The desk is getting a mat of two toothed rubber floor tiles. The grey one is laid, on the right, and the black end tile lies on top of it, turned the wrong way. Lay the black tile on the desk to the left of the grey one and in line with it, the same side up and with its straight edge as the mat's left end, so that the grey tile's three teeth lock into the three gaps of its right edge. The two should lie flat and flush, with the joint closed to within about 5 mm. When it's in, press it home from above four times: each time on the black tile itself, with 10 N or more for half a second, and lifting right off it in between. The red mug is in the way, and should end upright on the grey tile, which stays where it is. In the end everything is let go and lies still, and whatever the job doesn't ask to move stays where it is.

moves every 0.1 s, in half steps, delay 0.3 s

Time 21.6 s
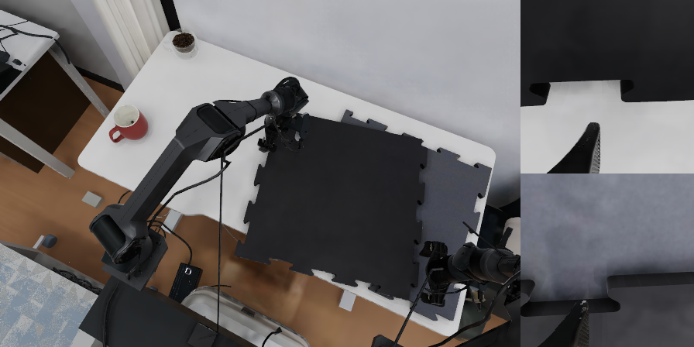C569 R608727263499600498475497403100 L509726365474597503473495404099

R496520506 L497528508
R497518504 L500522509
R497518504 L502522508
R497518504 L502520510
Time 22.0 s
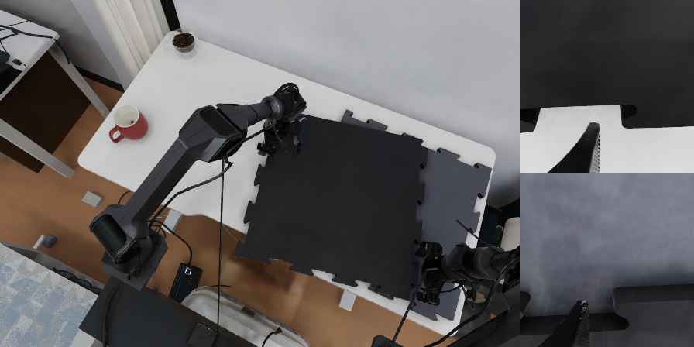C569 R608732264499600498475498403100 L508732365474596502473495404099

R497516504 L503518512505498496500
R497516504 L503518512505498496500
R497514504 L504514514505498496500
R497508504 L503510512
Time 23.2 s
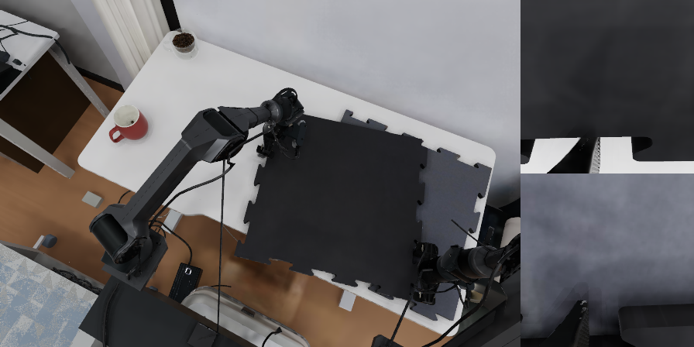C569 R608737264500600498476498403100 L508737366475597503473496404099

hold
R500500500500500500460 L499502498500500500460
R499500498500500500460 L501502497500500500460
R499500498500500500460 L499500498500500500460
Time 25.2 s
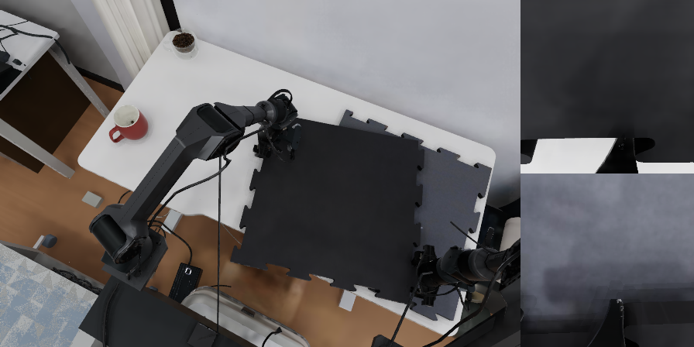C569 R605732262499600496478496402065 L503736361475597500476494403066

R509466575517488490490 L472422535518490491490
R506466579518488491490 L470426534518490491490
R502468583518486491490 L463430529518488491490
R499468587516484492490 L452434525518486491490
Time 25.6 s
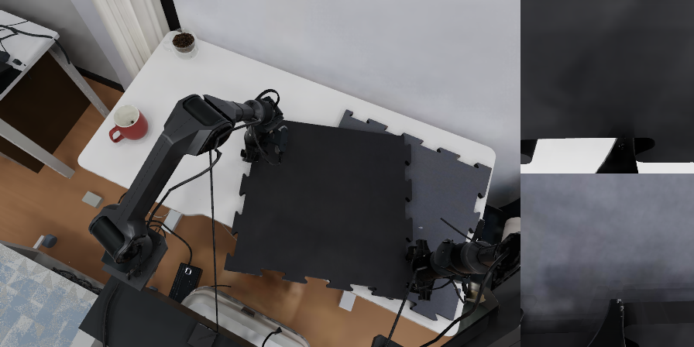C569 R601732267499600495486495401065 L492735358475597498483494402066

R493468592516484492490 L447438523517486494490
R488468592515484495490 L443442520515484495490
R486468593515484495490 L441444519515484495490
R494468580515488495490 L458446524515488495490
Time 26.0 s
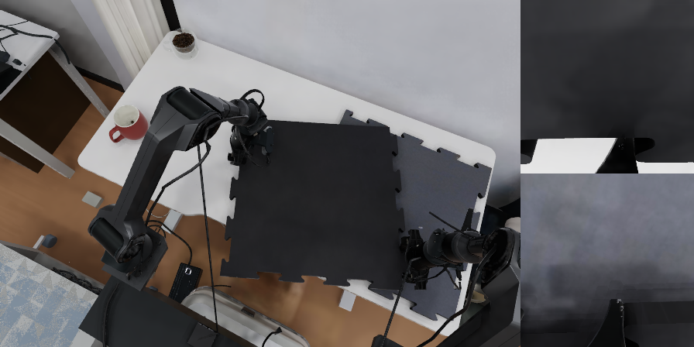C569 R598731273500600497495497400065 L482734355476597497492495400066

R490468582515488495490 L457448522515488495490
R486466588515486495490 L452450520515488495490
R482464597516484497490 L441454515515484495490
R488464583516490497490 L460454523514490498490
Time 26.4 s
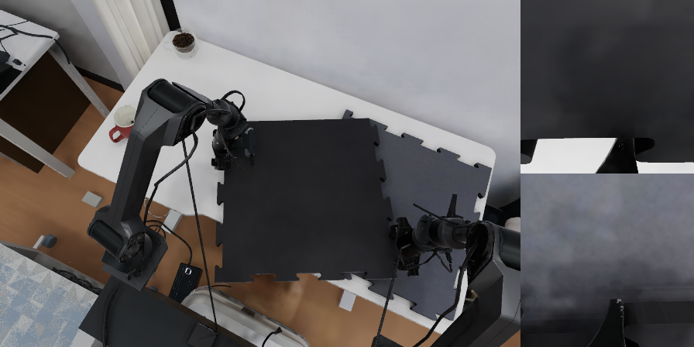C569 R594731280501600497504497400065 L472734351476597495501495400066

R484464583516490497490 L457458522514490498490
R480462589516488497490 L449460518514488498490
R475458601516484497490 L437462508514484498490
R483458586514490498490 L455462517513490498490
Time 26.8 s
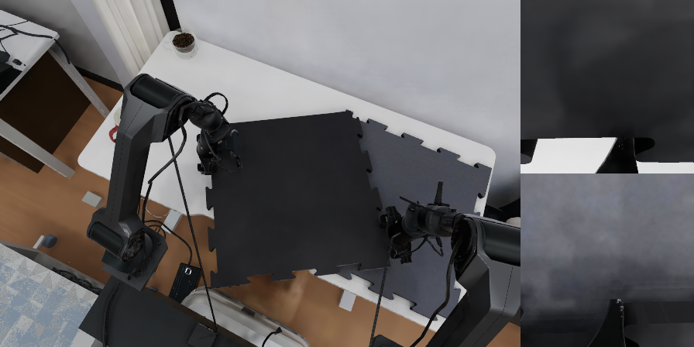C569 R590731288501600498513497401065 L460733347476597493510496401066

R479456587514490498490 L454464515513490498490
R473454592514488498490 L446468512513488498490
R467452604517484499490 L436470506513484498490
R458450608517484499490 L428472501512484501490
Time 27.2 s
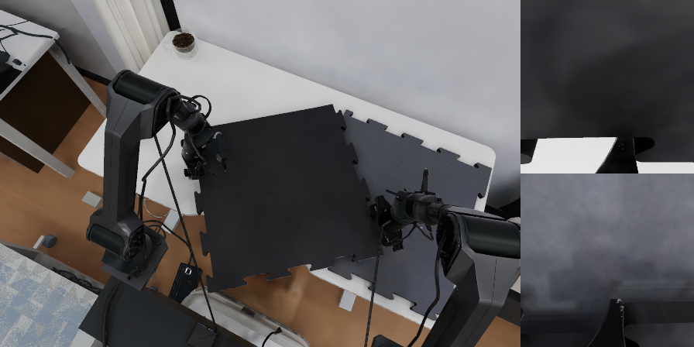C569 R585731295501600498522498402065 L451733344477597492519496402066

R453448611515482499490 L426472498512484501490
R455444610515484499490 L428474498512484501490
R453440611516484501490 L430474498511484504490
R450438610516484501490 L431476499511484504490
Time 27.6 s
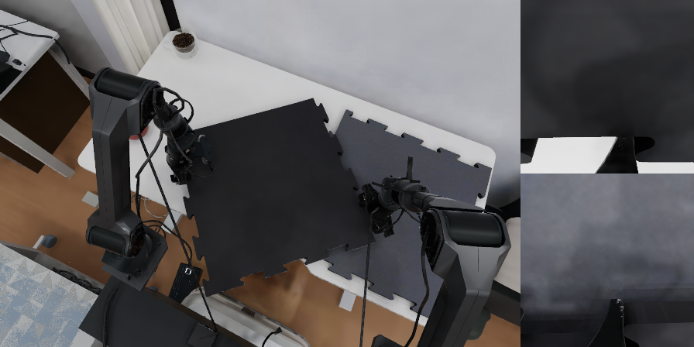C569 R579732305501600499532498405065 L441732339479597490529496404066

R449436608516484501490 L430476498511484504490
R446432610516484501490 L430478498511484504490
R443428609516486501490 L429478496511486504490
R448426600516488501490 L436478501512488506490
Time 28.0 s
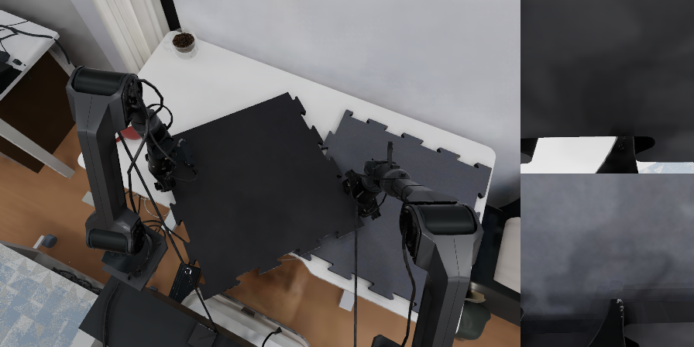C569 R570733317501600499544498410065 L428732333480597487541497409066

R447422598516488501490 L436478501512488506490
R445420599516488501490 L436478500510486506490
R450420595516490501490 L441480501510488506490
R451418588517492503490 L445482506508490507490
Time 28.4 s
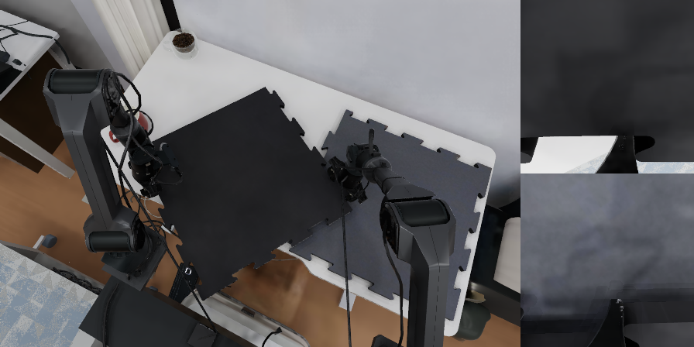C569 R561733328501600499553499415065 L419732328482597486550497414066

R464426573514494502490 L456488510506494508490
R475432563512498501490 L464494513505496506490
R484438550509500500490 L476500516503498505490
R490442540507502501490 L480504518
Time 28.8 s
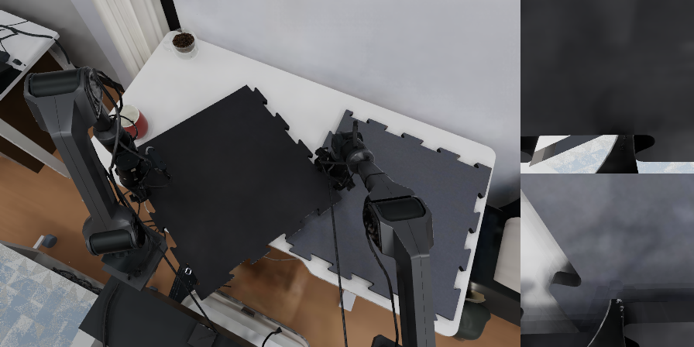C569 R554734334501600499559498419065 L413732325483597485556497418066

R496444537507504501490 L485506520501502506490
R495450536507506501490 L485508525501504506490
R494460534507506501490 L485508529501506506490
R495470531505506502490 L486510527500504504490
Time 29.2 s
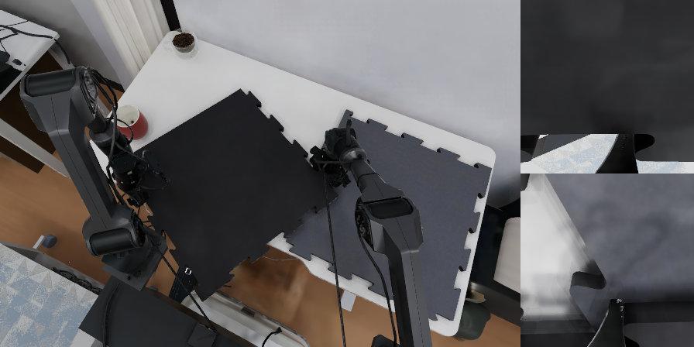C569 R552737336502600495562495422065 L411734322485597482559494420066

R497478526503506501490 L489510523500504504490
R496488520502504499490 L489512519498504505490
R498492514 L490510516498504505490
R499496512502504499490 L490506516500504504490
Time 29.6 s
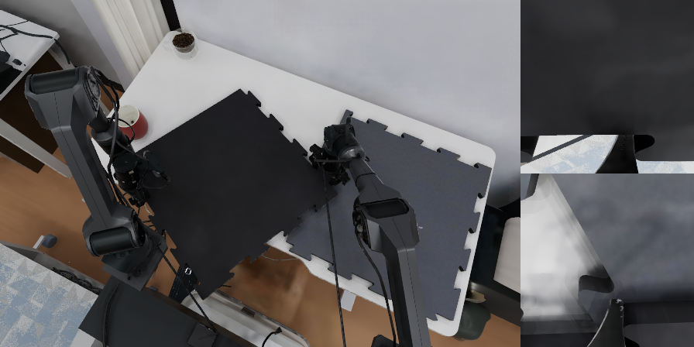C569 R552736338502600494561494421065 L411737324486597481559493420066

R498496510500504500526 L490502516500504504490
R498496510502504499526 L490498516502504504490
R499496507502504499521 L491496513502506504490
L489494514502504504490
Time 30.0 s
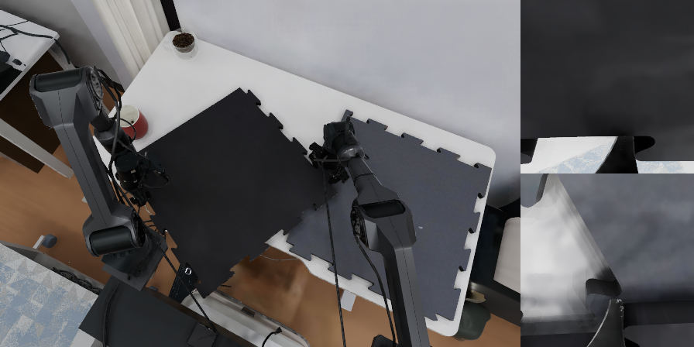C569 R552736339502600493561493421067 L411739324486597479559491420066

R499496503 L490496516502504504490
R499496503 L490496516502506504490
R499494503 L492496511502504504490
R499466503503500501508 L491496509502504504490
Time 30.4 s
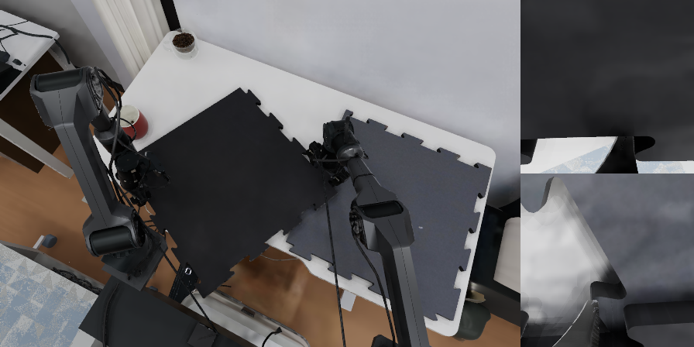C569 R552736339502600493560493420089 L411740324486597479559491420066

R501436502504498500508 L491496509
R498424501 L493496508
R487426491503488501500 L494496505
R475436476501480502500 L494496501
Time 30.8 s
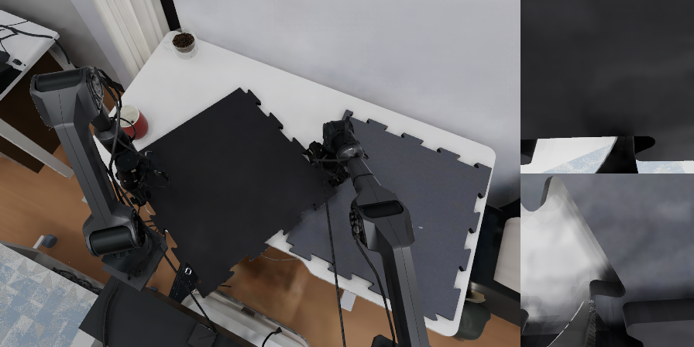C569 R552735339502600493559493420094 L411740325486597479559491420066

R461460454500464500500 L494496496
R448476443503454501500 L496496495
R441488437504448503500 L495496494
R440490438506446504500 L495496494
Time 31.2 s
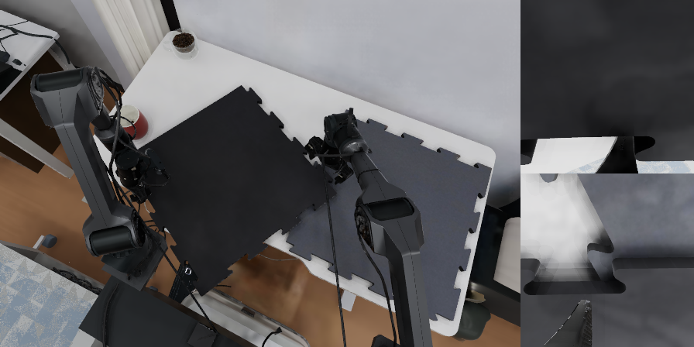C569 R550724337503600494564493423096 L411740327486597481558493419066

R440490440506446504500 L496496495
R440490440506446504500 L496496495
R441490437506446504500 L496496495
R441490437505446502500 L496496495
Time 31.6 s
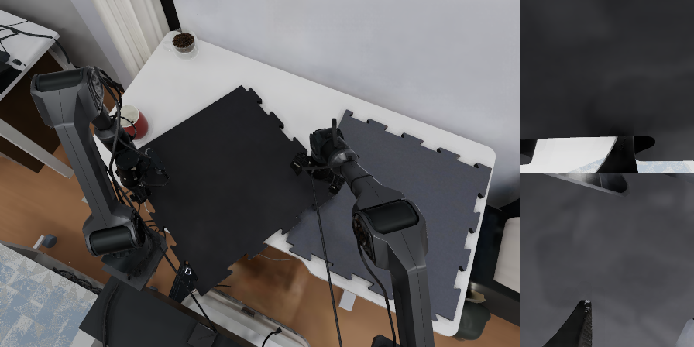C569 R540723326503600495582495443097 L411740327485597481558493419066

R441490437507446501500 L496498495
R441490437505446502500 L496498495
R443492436506446504500 L496498495
R443492436506446504500 L496498497
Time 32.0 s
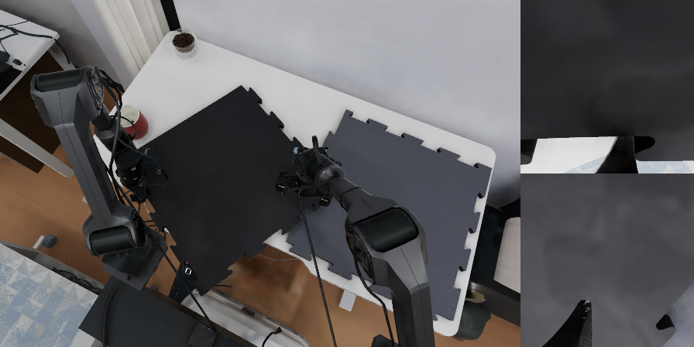C569 R531722315502600498595497469097 L411739327485597481558493419066

R443492436506448504500 L498500496
R441492435506448504500
R442490434505446502500
R442490434505446502500
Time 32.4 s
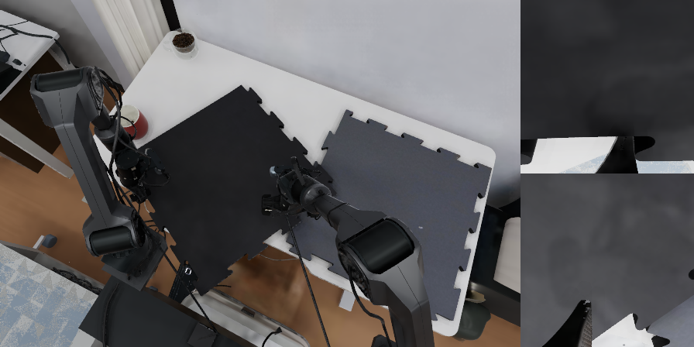C569 R521721304501600500600499499097 L411739327485597481558493419066

R462492458504462503500
R466494461504466503500
R469494464504470503500
R468494460504470503500
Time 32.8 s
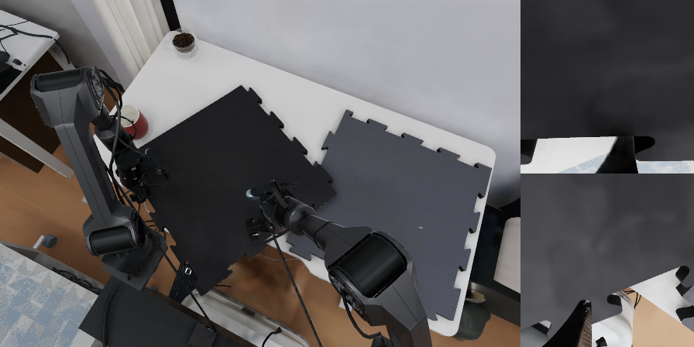C569 R510721292499600503595500530097 L411739327485597481558493419066

R476492472503478501500
R480492476503480501500
R484492481503482501500
R486494480501482502500
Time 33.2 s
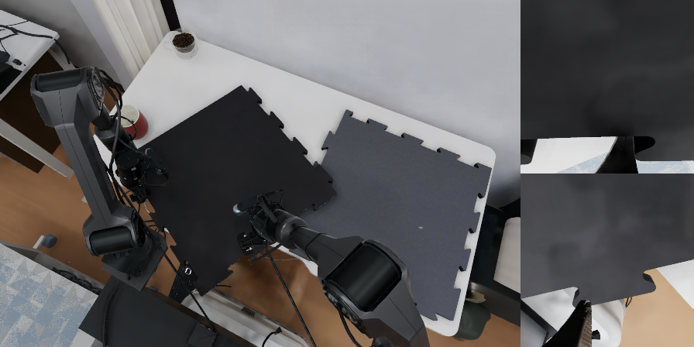C569 R506721287498600503591500542097 L411739327485597481558493419066

R487494482501484502500
R488494484501486502500
R488494484501488502500
R488494484501488502500
